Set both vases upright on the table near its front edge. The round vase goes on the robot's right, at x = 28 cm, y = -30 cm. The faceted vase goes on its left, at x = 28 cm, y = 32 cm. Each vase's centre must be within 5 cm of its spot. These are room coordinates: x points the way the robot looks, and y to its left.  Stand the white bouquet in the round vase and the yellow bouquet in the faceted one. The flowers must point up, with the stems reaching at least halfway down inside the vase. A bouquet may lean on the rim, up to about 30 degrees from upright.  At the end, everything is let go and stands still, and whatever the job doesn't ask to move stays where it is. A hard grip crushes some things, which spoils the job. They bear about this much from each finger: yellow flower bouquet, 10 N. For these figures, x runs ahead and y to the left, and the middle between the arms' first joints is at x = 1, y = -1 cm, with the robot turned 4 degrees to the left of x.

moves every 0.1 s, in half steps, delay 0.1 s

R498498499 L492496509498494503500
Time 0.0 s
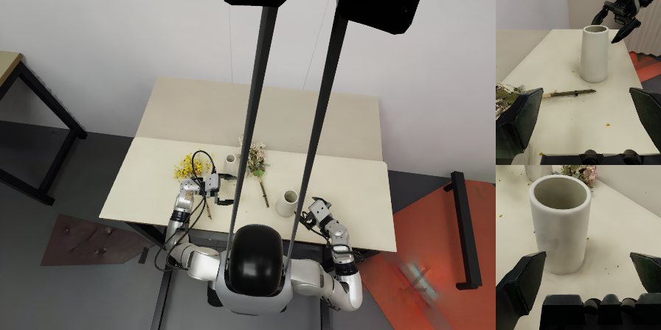C562 R558735332452550572578486561082e582721256 L497726344598519507506504400082e447727296

R497496498499498502500 L485492519496486507500
R496494495499496506500 L471484534493476512500
R494490494500494507500 L464476544494468515500
R494484494501492510500 L458478550493464517500
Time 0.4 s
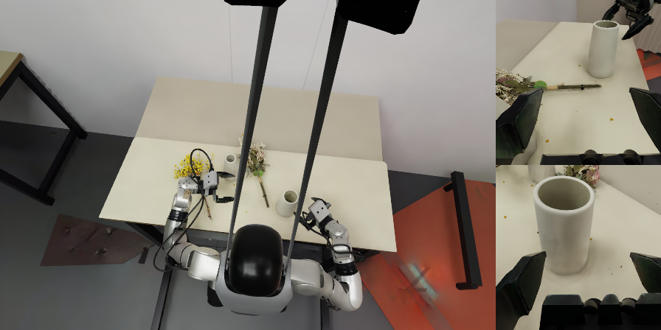C562 R557735331451550571578488562082e582721256 L495726346596524513513501401082e446725296

R492484493500492512500 L458480550493464517500
R491480492499490513500 L458484550493464517500
R489480491499490513500 L459488548493464517500
R494484494500492509500 L471494534494474510500
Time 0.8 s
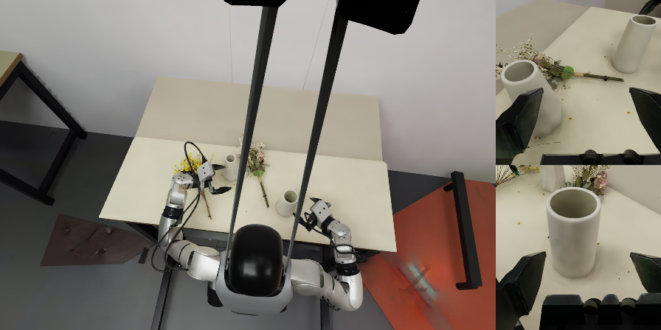C562 R555732330443547568575495566082e582721256 L487723355587536533536498407082e443720298

R496486495500494507500 L473496531496478511500
R497488498501494505500 L473498531496478511500
R495488497501496505500 L471498530496478511500
R497490498502496504500 L475500523495482509500
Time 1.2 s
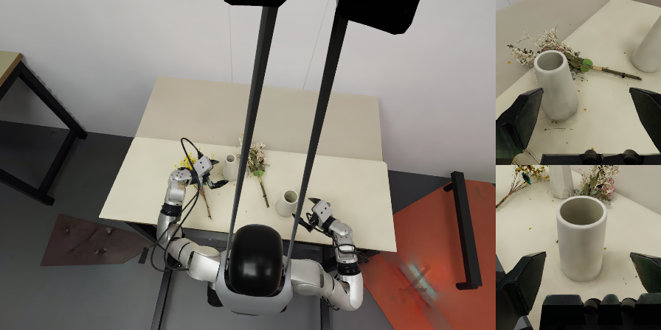C562 R554730329438544565572499569082e582721256 L483722360580542542547498412082e442717300

R497492498 L479500520498486508494
R498492499501496503500 L483500518499486506494
R498492499 L483500518499488506500
R499492497501498503500 L484498516499488506500
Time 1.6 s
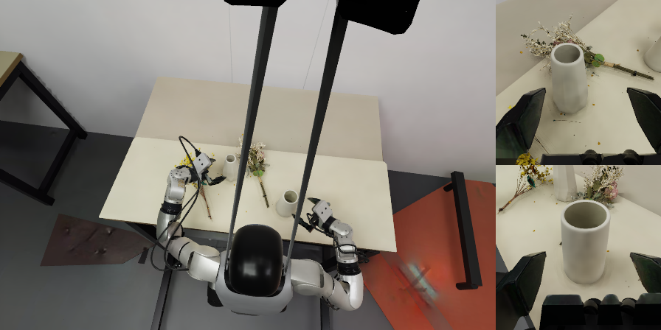C562 R553729329436543564571500571082e582721256 L480723363574547547555498416077e443716301

R499494497 L483498518499488506500
R499494497499498502500 L485498514499490506500
R498496499 L488496509500492504500
L492496507
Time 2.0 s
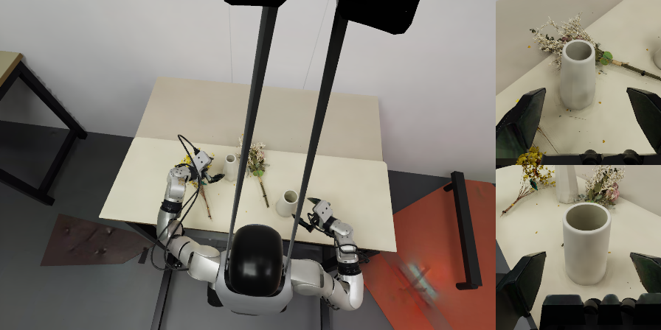C562 R553729328435542563570502571082e582720257 L478723365570550550559498419077e443715302

L495496504
L495494504
L495494504
L496494502
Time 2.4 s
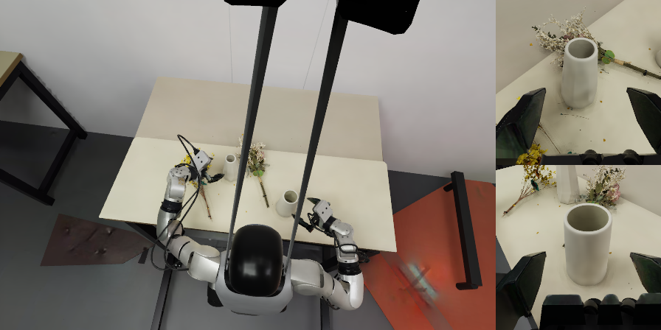C562 R553729328434542563570502572082e583720257 L478723366569551551560498420077e443715302

L496494502
L496494502
L495494504
L495494504
L495494504
L495494504
L495494504
L495494504
L496494502
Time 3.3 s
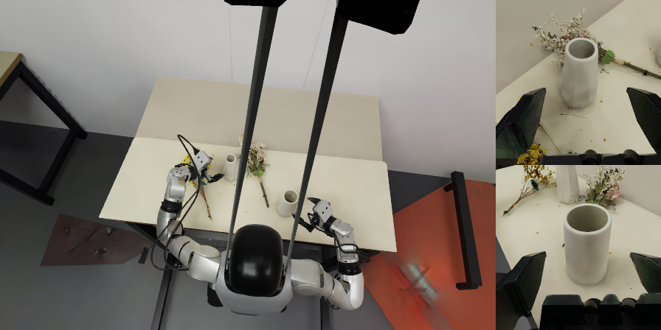C562 R553728328434542563570502572082e583720257 L478723366569551551560498420077e443715303

L497496501
L499496502
L499496502
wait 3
R490506510 L514510515
R478514522 L529522530
R469524531 L541534537
R470530529 L539538532
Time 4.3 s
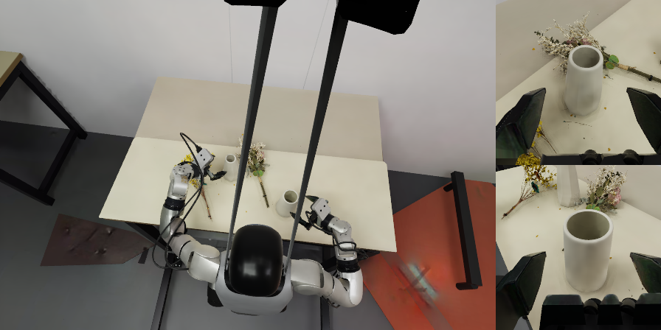C562 R551728330434541563569501572082e583721259 L480723369569550553561499421077e445715304

R473528524 L534532524
R480522514 L522522515
R483518513 L518518513
R486514513 L519516511
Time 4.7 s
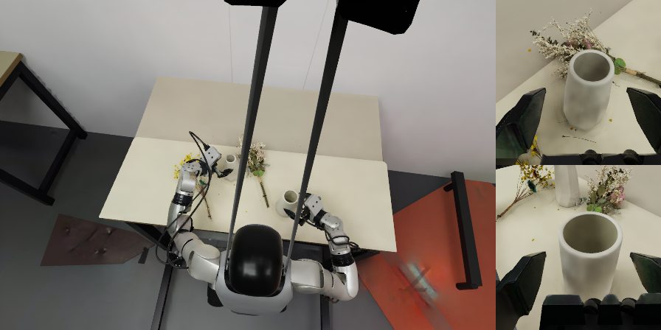C562 R546732335434541563569502572082e582723264 L485729374569550553561499421077e450717308

R486514513 L522514510
R487514511 L518512508
R487512511 L518510508
R488510509 L518510508
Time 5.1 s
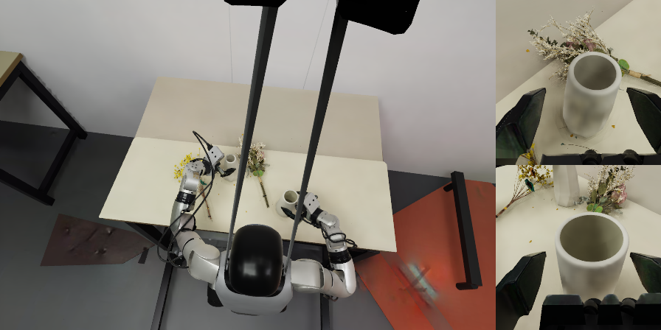C562 R544734337434542562569502572082e581724266 L488731376568551553561499421077e452718309

R488508509 L518510508
R491508508 L515508506
R493506505 L512504502
R496504502 L509502500
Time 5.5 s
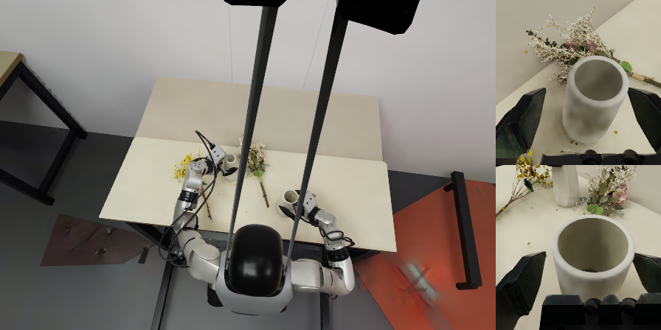C562 R543735338434542562569502572082e580725267 L490732377568551553562499421077e453718310

R496502502503500499462 L508500498502504501460
R496502502503500499462 L508500498502504501460
R496500502503500499476 L508500498500504500473
R496500500502500501480 L507500500500502500485
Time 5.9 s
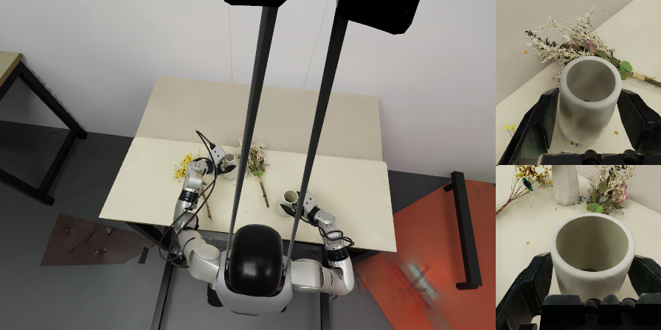C562 R543735338434542562570502572065e580725267 L490732377568551552561499421051e454718311

R496500500502500501480 L507500500500502500485
R496500500502500501480 L508500498500502500485
L508500498
R496500500 L507500500
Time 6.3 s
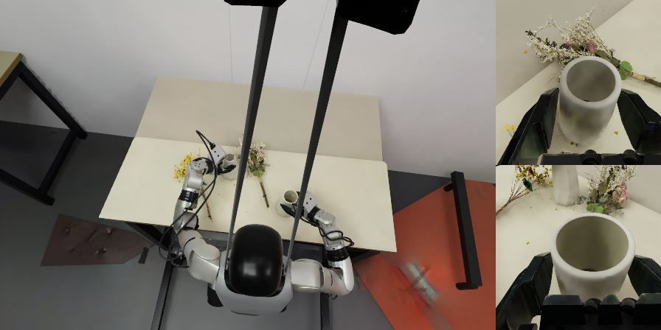C562 R543735338434542563570502572065e580725267 L490732377568551552561499421051e454718311

L508500498
L508500498
L508500498
L508500498
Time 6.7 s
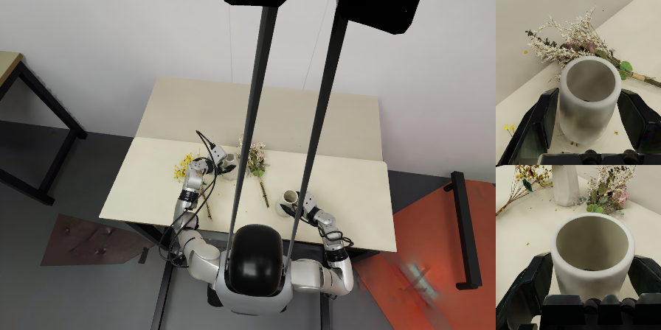C562 R543735338434541563570502572065e580726267 L490732377568551552561499421051e454718311

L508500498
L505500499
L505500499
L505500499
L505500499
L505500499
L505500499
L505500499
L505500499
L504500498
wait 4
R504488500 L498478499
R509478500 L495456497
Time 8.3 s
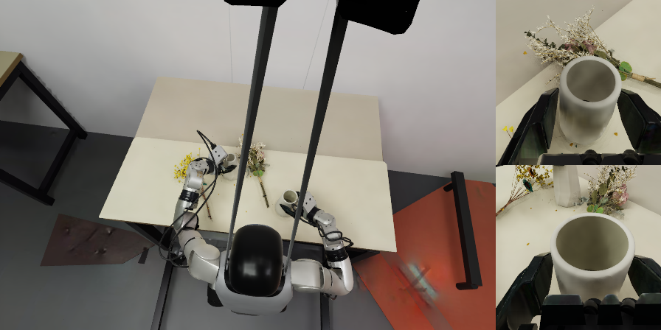C562 R542735338434541563570502572065e580725267 L490732377568551552561499421051e454717311

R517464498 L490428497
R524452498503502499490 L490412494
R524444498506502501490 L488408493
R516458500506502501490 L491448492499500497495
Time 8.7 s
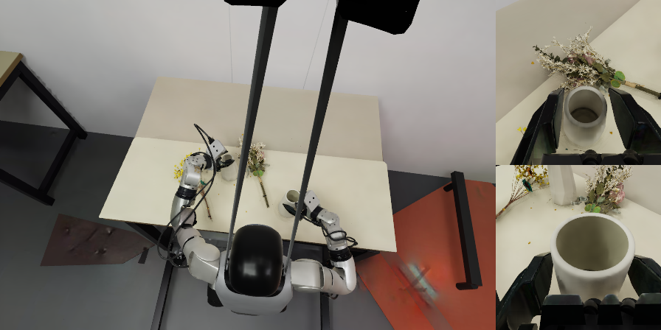C562 R545732337435544562571503571065e582724268 L489720377568551553561501420038e452712312

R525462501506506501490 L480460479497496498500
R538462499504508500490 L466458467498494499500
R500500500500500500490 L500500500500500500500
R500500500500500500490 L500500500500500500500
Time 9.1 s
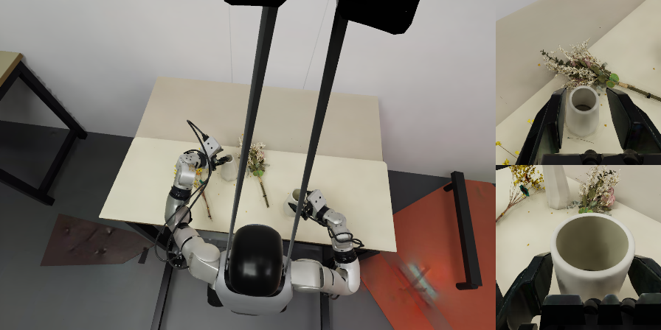C562 R549728336437544564573503569065e583722267 L486713373567551554562501421036e449708312

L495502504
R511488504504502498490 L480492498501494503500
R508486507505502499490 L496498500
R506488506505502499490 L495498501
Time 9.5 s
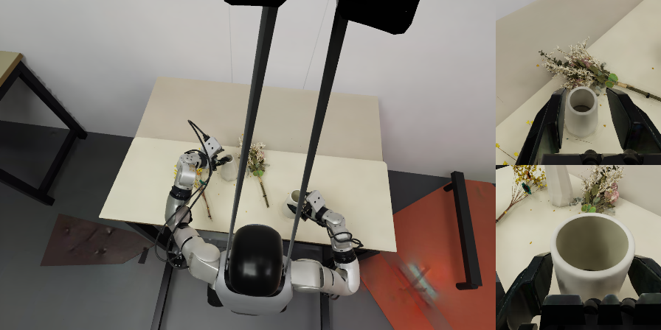C562 R548729336436545563572505569065e583722267 L486713373567551553561501421036e449708312

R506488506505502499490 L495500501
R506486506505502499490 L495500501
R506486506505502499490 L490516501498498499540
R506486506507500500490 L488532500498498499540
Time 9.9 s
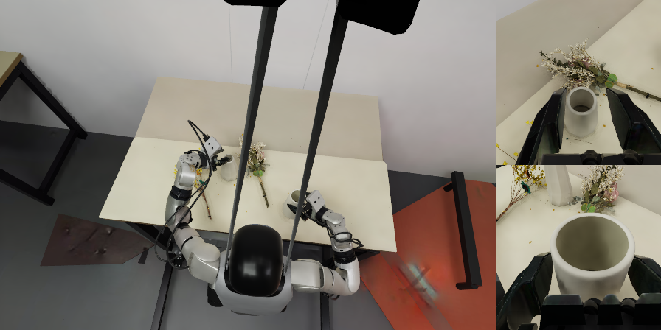C562 R548729336437545563572505569065e583722267 L486713373567552553561501421043e449709312

R504486505507500500490 L484554500499498497526
R503486506507500500490 L482562499502496497507
R506488506 L484550500
R506488506 L497534510
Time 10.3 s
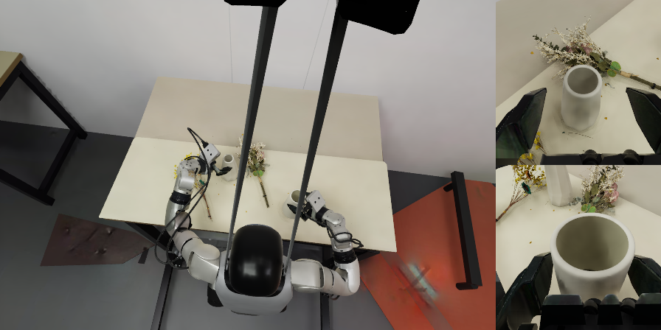C562 R548729336437545563572505569065e583722267 L484724372568552552562498421075e449714309

R506488506 L506528517
R506488506 L506532517
R506488506 L502530513498498499500
R506488506 L502522513
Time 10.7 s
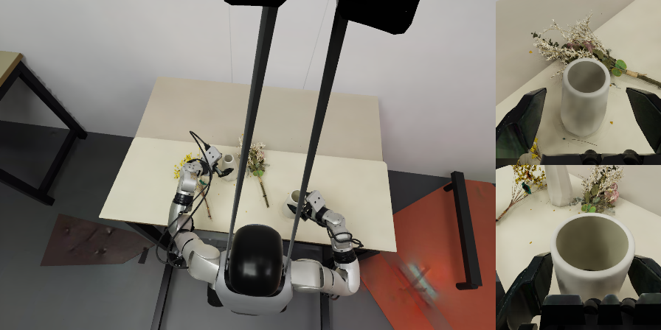C562 R548729336436545563572505569065e583722267 L486729374568550553562499421075e450717308

R506488506 L505518512
R504490505 L506512513
R502494504 L506508513
R501496503 L506508513
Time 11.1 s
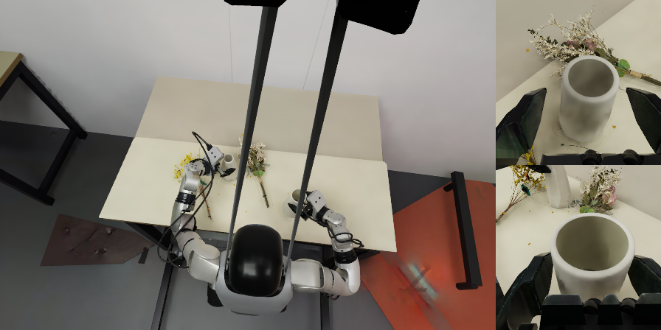C562 R549728336437544564572504569065e583722267 L488732376569550553562498421075e452718309

R501496503 L507510511
R501496503 L502508508
R501496503 L500504504
R501496503 L498500503
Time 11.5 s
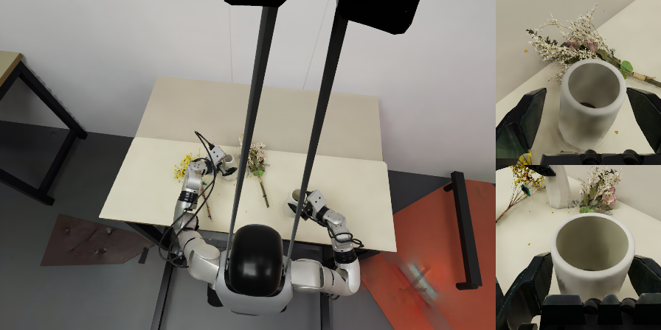C562 R549728336437544564572504569065e583722267 L489733377569550553562498421075e454718310

L498498503501498503460
L498498503501498503460
L497500501502498501474
L497500501500500500485
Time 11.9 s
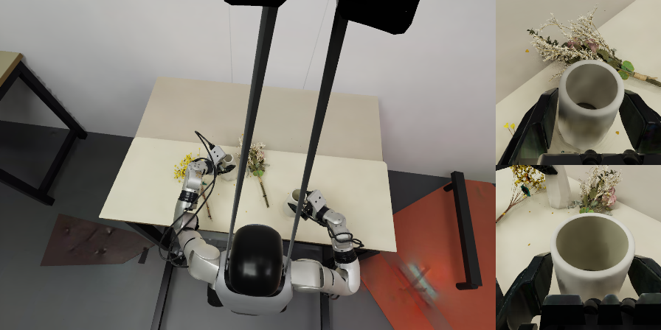C562 R549728336437544564572503569065e583722267 L489733377568550553562499422051e454718310

L497500501500500500485
L496500502500498500485
L496500502
hold
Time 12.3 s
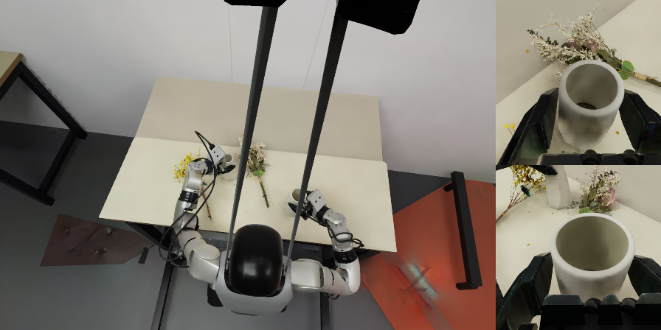C562 R549728337437543564572503569065e583722267 L489733377568550553562499422051e454718310

hold
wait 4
R514498496500504500490 L496478500
R529494494500508500490 L494458499
R543492493500512500490 L495430497500496500490
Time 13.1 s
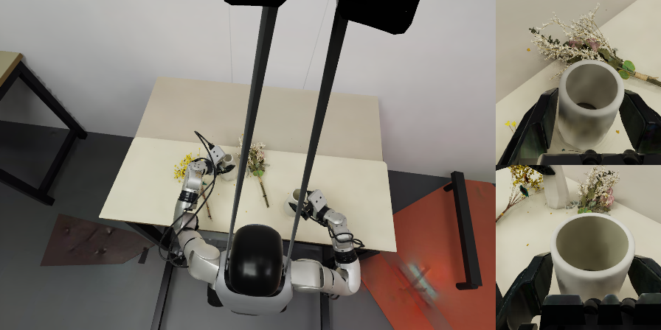C562 R550727336438544565574503568065e583721266 L488732377567551554563499423051e453717311

R549490491502514501490 L497410498
R553488491502516501490 L499406495502496497490
R533490494502510501490 L498438496
R535490495503510499490 L499442495
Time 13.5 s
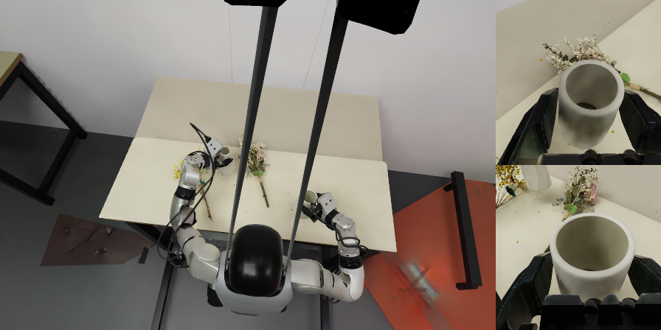C562 R559726335444544571579503561065e584720262 L487719377564552557566500425051e452711313

R542494492502512501490 L494430494501498498490
R557496489500516500490 L491412495501496498490
R541494493503510499490 L497444494
R542496494502510497490 L482454487498494499490
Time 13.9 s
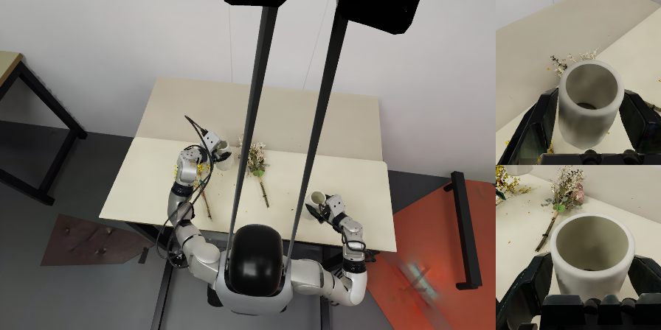C562 R565725334448543574583504556065e584720259 L485708377563551559568501427051e452705315

R549498491502512497490 L464452482498490499490
R562500489501518498490 L455434479501488498490
R562500489501518498490 L446446474502488497490
R562502489503516499490 L436470468499486497490
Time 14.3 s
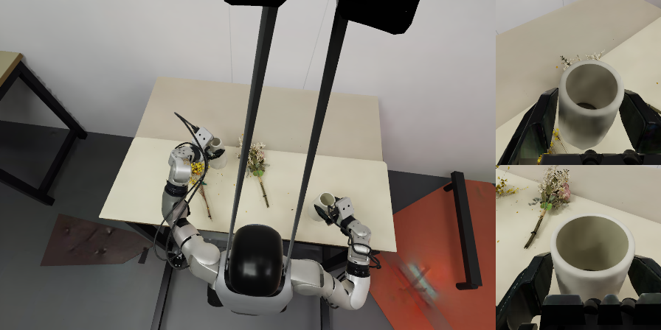C562 R574725332455543579587503548065e584719256 L478699374558551563573500432051e448699313

R563506487501516498490 L429482466499484497490
R544504491501512498490 L458486476501490498490
R536512493501510498490 L457488478502490497490
R534518492500508500490 L446492474502488497490
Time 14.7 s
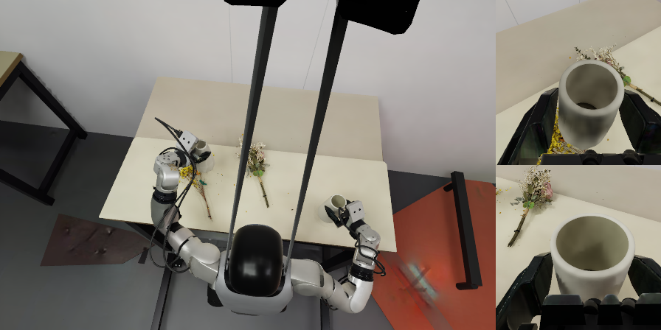C562 R583725331462542582591502541065e583718254 L467696369552552568579500439051e442698308

R543526490500510500490 L426492469501484498490
R530520492498506499490 L453488478504490498490
R520524493 L453488478504490498490
R513530494498502499490 L444490473504488498490
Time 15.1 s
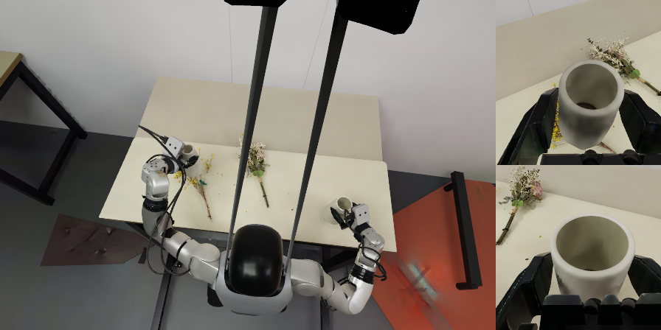C562 R589728330466541585593502537065e582719254 L457697365546552572585499447051e438698302

R515536495 L426490469504484498490
R510528494 L450486478505490499490e481490461
R507524495 L450484478506490497490e482490462
R502522497 L441488473505488499490
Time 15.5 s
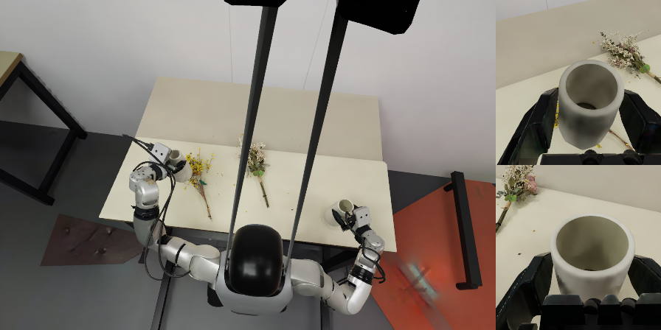C562 R591732329467541585594502535065e582720253 L446697360539553575589499454051e434698295

R502526497 L426492469504484498490
R500520496 L447484479505488499490
R498512496 L453502485507488500490
R497506498 L457530482507490500490
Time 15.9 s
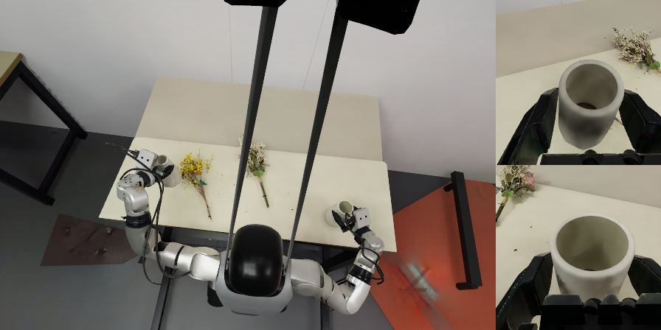C562 R592735329467541585594502535065e581721254 L436698356534552578592498461051e432699289

R497506498 L449546480503486502490
R497506498 L469546489507492504490
R498506496 L488554498507496504490
R498504496 L499568502505500503490
